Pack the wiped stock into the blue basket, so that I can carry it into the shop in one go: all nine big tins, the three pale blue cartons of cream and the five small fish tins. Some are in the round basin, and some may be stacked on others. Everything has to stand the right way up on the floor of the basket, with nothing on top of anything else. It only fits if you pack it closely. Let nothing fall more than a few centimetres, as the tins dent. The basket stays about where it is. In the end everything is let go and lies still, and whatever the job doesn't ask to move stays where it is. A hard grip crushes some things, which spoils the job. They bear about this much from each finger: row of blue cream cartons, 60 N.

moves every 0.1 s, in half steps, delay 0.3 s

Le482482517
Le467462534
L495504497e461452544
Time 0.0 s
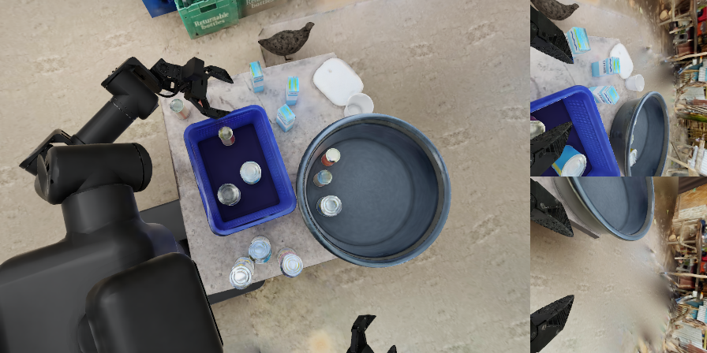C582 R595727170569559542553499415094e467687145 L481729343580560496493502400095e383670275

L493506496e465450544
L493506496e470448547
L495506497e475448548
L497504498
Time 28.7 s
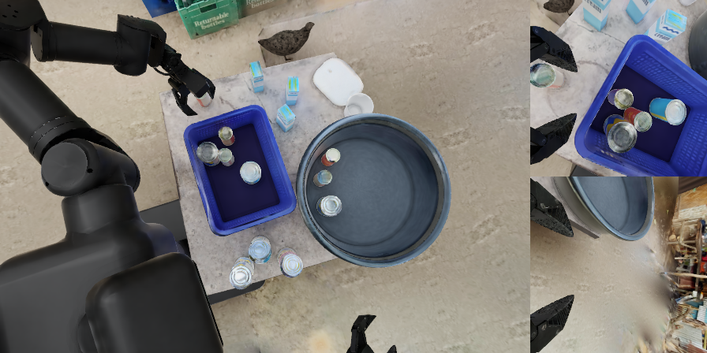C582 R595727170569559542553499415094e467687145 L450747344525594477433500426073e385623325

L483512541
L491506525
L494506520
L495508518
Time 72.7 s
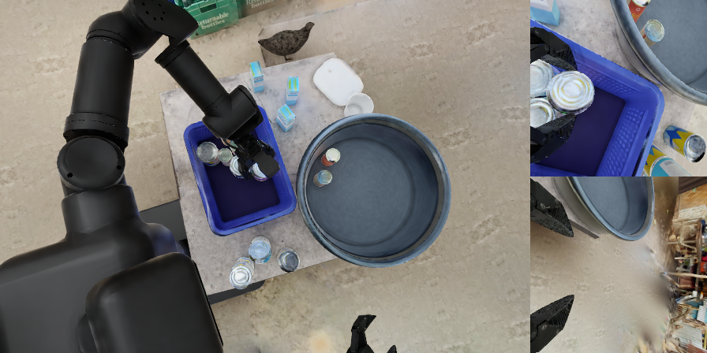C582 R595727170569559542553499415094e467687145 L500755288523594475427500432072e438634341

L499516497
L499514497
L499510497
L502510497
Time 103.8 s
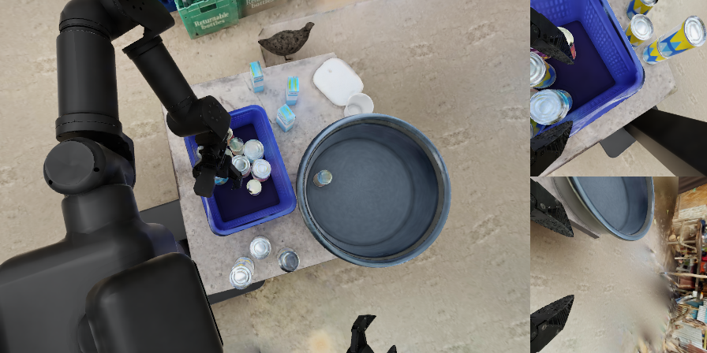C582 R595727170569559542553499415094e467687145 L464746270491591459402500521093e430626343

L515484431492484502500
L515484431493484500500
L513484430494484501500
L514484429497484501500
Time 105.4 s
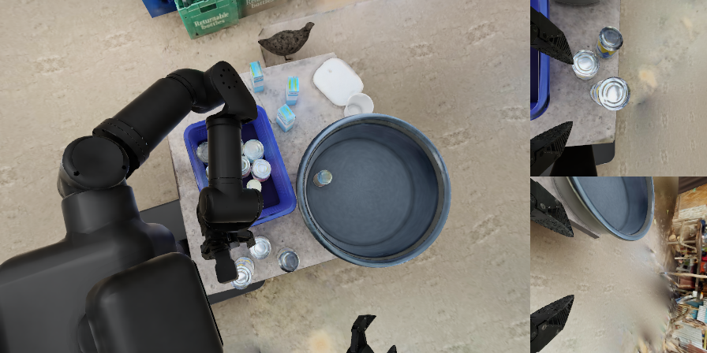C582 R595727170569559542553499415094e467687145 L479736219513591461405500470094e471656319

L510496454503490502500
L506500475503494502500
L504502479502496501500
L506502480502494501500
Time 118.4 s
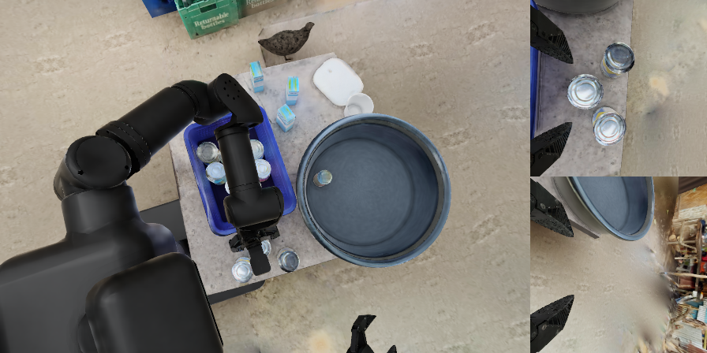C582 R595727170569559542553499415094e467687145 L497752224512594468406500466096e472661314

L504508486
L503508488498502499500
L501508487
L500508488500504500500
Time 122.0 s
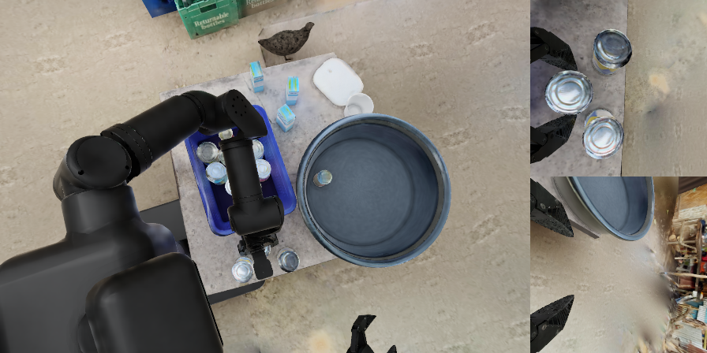C582 R595727170569559542553499415094e467687145 L499762220510594468405500469072e475664309

L505386515479500492490
L501382524478500491490
L494394546484500492490
L489404559490500494490
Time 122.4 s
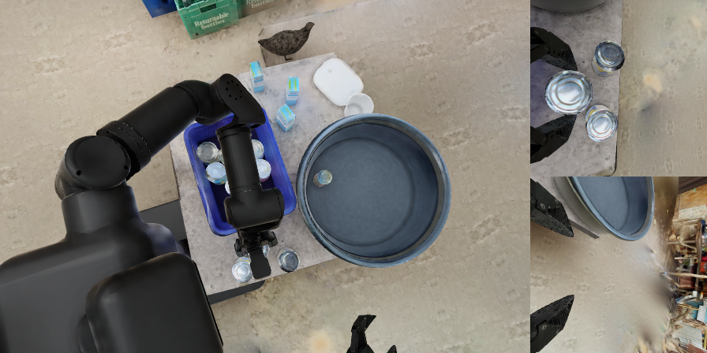C582 R595727170569559542553499415094e467687145 L498747220511592462405499469072e472659316

L485434564499500497490
L488458561504500498490
L485480561509500501490e471450531
L483492568512500503490e474454526
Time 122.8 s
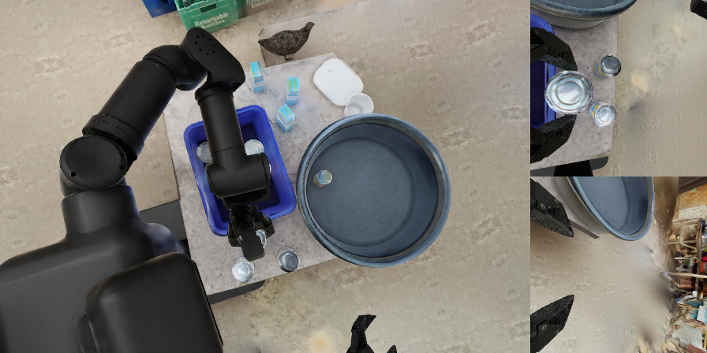C582 R595727170569559542553499415094e467687145 L495728231514587453405499469072e462646331

L493494541507502500490
L495502535507500500490
L489506533508500503490
L487508539510500504490
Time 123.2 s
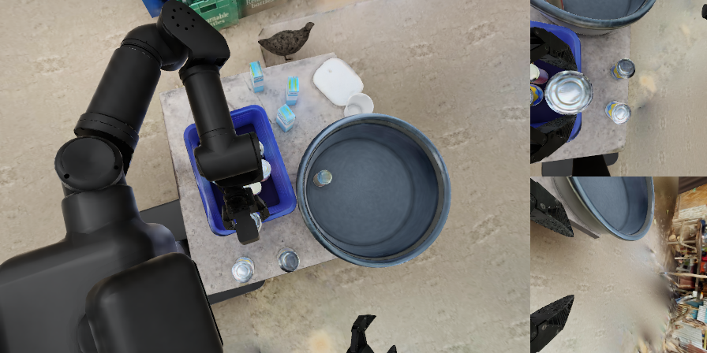C582 R595727170569559542553499415094e467687145 L491725243513590459405499469072e455637337

L496502521
L498504515
L496508514503502499490
L495510516
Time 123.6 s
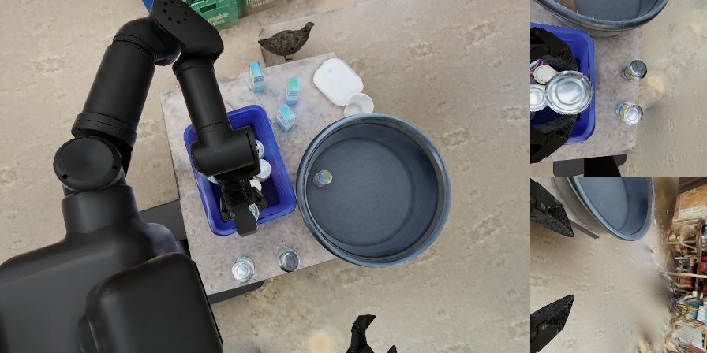C582 R595727170569559542553499415094e467687145 L489727250511593464405499469072e452635338

L495508511502500501490
L498504511
L500504507503500499490
L500504507
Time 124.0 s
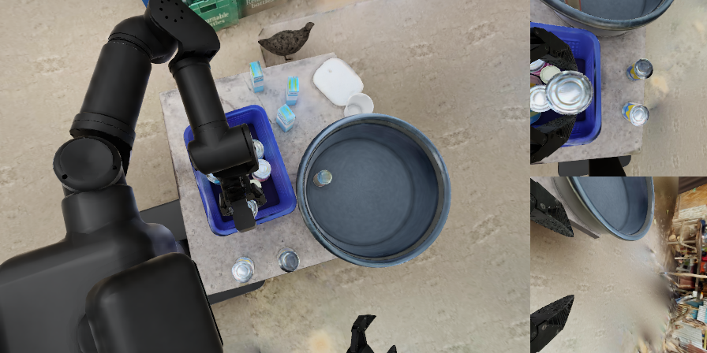C582 R595727170569559542553499415094e467687145 L488729253511593466405499469072e450634339

L498504506
L497504505
hold
Le509494501
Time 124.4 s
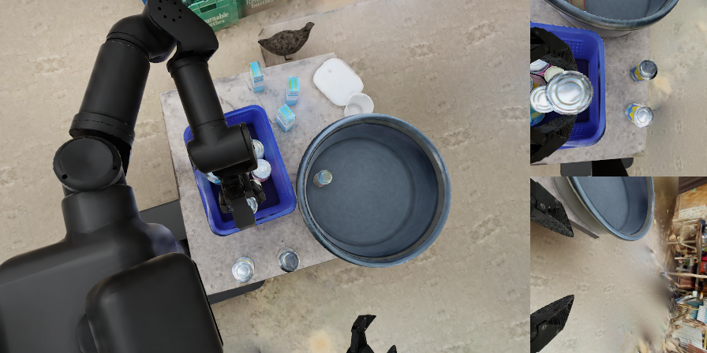C582 R595727170569559542553499415094e467687145 L488730255511594467405500469072e449634339

L504496498e510494499
L506496499
L505496496
L503498495
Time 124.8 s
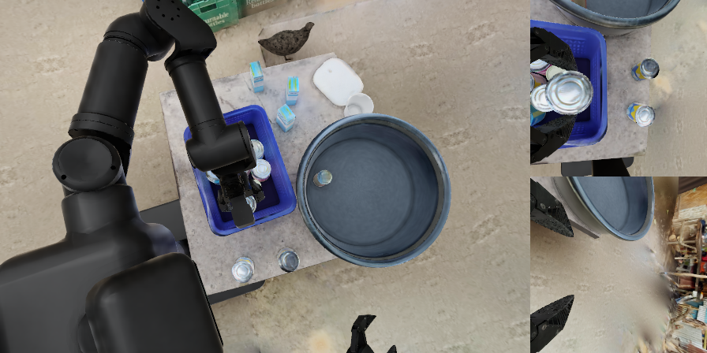C582 R595727170569559542553499415094e467687145 L487731256510594467405500469072e448633340

L502498497
hold
hold
hold
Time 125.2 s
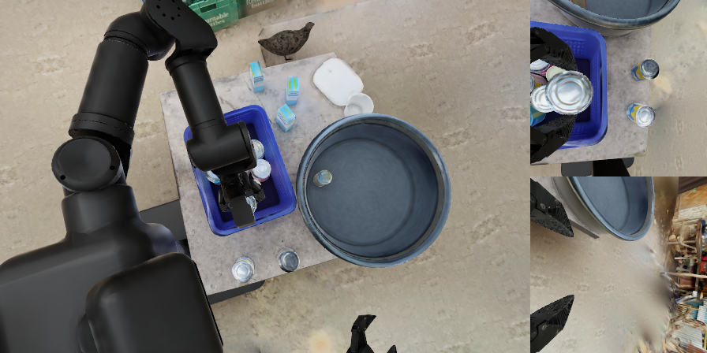C582 R595727170569559542553499415094e467687145 L487731256511594467405500469072e449633340

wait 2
L498528499
L498556499
L492572502
L488574500
L491574504
L491568506
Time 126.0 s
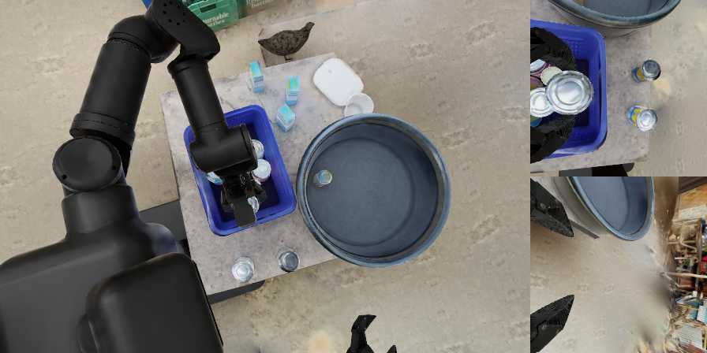C582 R595727170569559542553499415094e467687145 L489737256512594467405501469072e450636339

L493546507
L494538506
L498536503
L495534504
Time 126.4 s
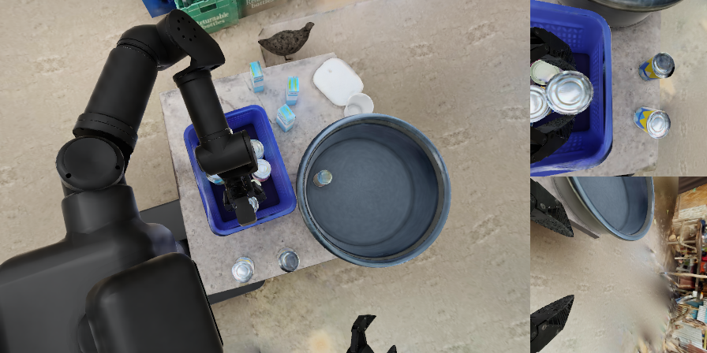C582 R595727170569559542553499415094e467687145 L488750256511594467405501469072e451641337

L493522503
L496518502
L497518501
L496518500
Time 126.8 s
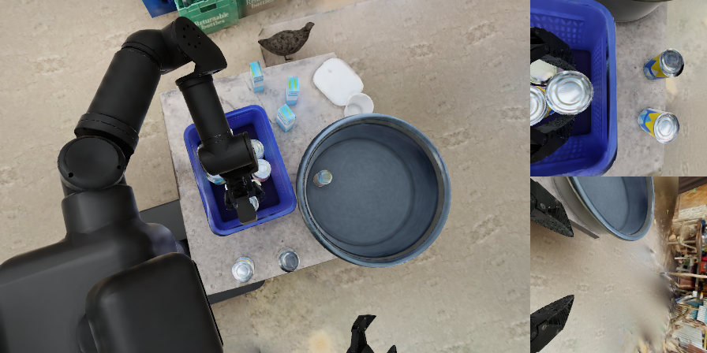C582 R595727170569559542553499415094e467687145 L488756257511594467405500469072e452643336

L494516501
L497512501
L497510501e510502495
L498512499
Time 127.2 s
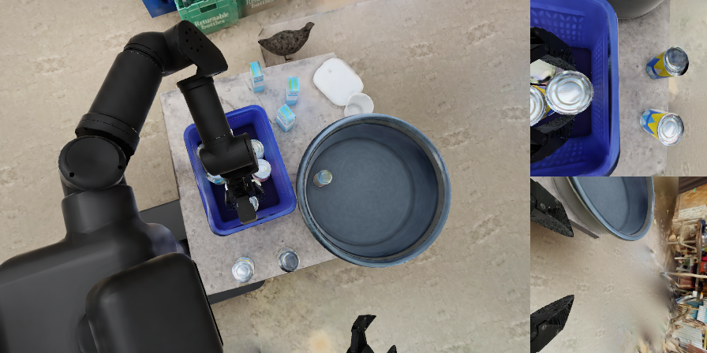C582 R595727170569559542553499415094e467687145 L488759257511594467405500469072e453644335

L499510502
L502506504502500501515
L499506502502500501515
L499504502502500501513
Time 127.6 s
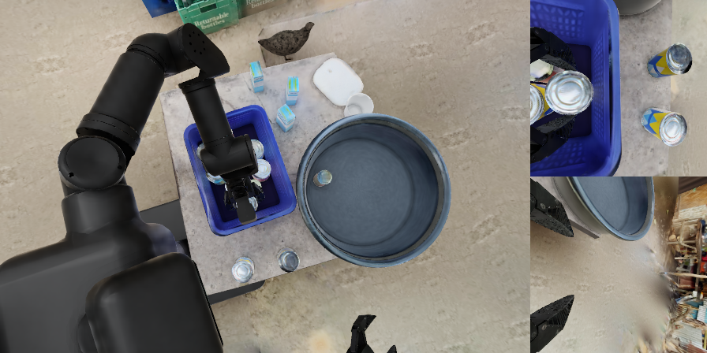C582 R595727170569559542553499415094e467687145 L488761257511594467405500469072e454645334

L498504506502500501507
L497504505
L497504505
L497504505
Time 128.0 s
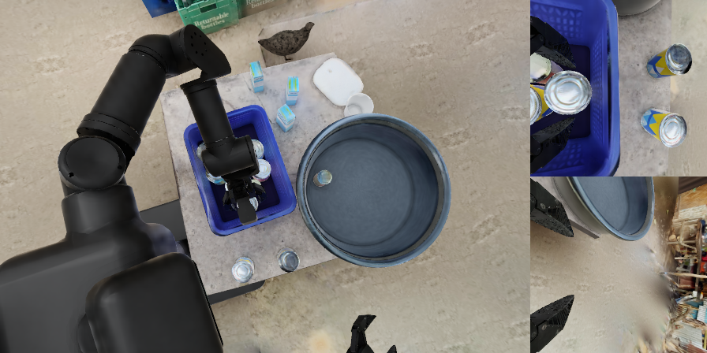C582 R595727170569559542553499415094e467687145 L488761256510594467405500469085e454645334

L500502504
hold
hold
hold
hold
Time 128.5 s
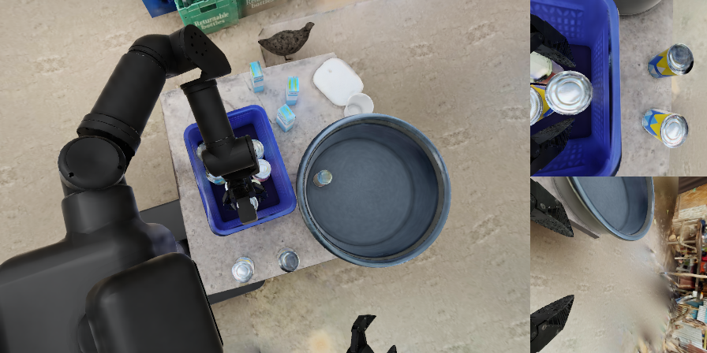C582 R595727170569559542553499415094e467687145 L488762257510594467405500469086e454645334

L498490499
L498480499
L503460499
L505446503
L528438508499494497500
L549436517499488497500
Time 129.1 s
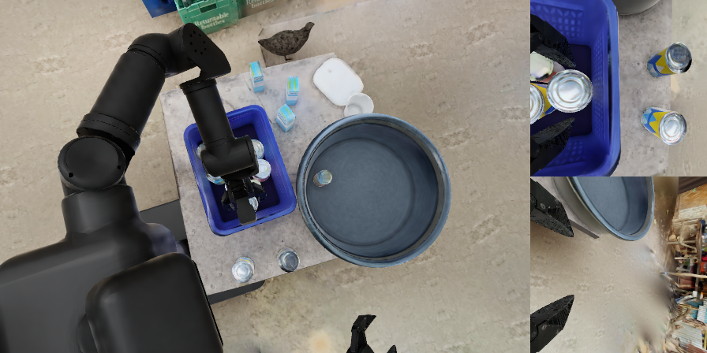C582 R595727170569559542553499415094e467687145 L487759257510594467405499470086e454644335

L566446523499486497487
L568458524501488498487
L567466526501488498490
L569468522499488497495
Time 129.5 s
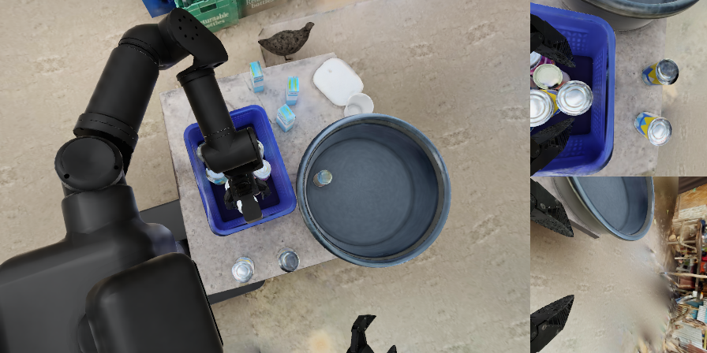C582 R595727170569559542553499415094e467687145 L492748259511594468406499465085e453639337

L569470525499488497500
L569472525501488498500
L569476525501488498500
L569476522501488498500
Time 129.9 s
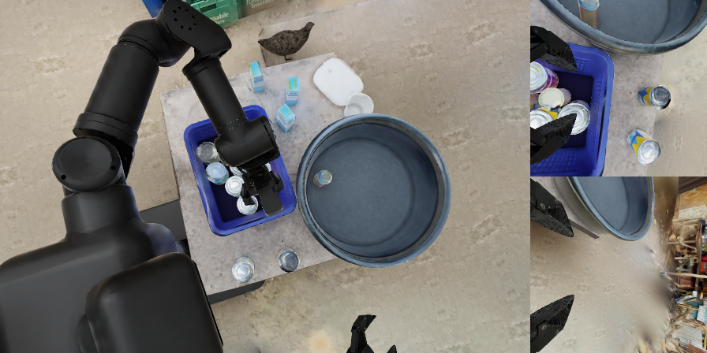C582 R595727170569559542553499415094e467687145 L505742263514594469410499457073e455636337

L569480525501488498500
L572480522499488497500
L570484523499486497500
L569486525500488500500
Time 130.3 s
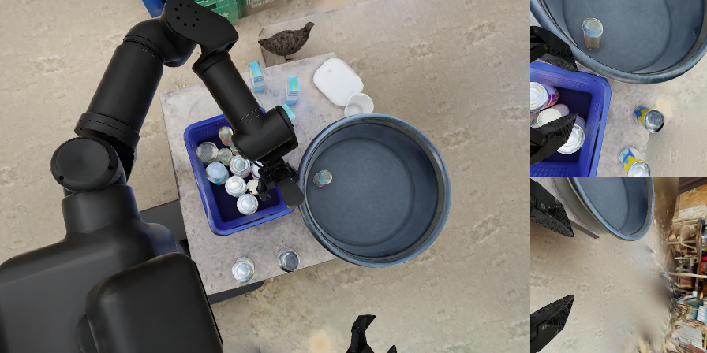C582 R595727170569559542553499415094e467687145 L517738268516594471414499449073e459634337

L569490525500488500500e535488486
L572492524501488498500
L571500526501488498500
L568506524500488500500
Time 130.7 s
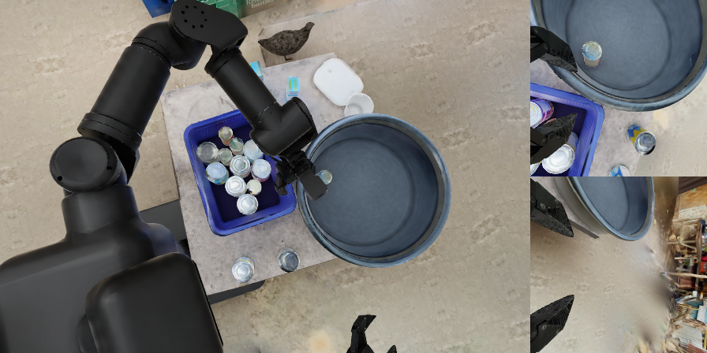C582 R595727170569559542553499415094e467687145 L529735272519594472418499443073e464633335

L564516522498488499500
L564524519499488497500
L535520512500492500500
L523526505500494500500
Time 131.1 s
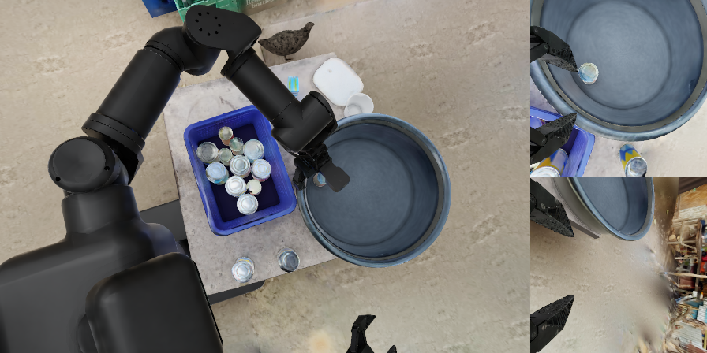C582 R595727170569559542553499415094e467687145 L544736278522594474424500435073e471633331

L525532506500492500500
L522536507500492500500
L513520501
L507518500
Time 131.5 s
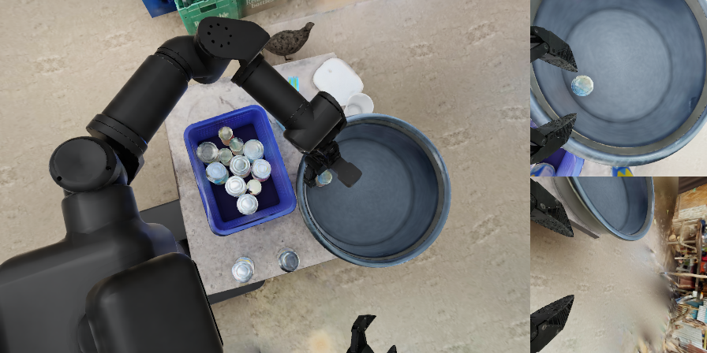C582 R595727170569559542553499415094e467687145 L552741281523594476428500431073e475636328

L506518499498496499500
L503522499
L501518498
L504514498500498500500
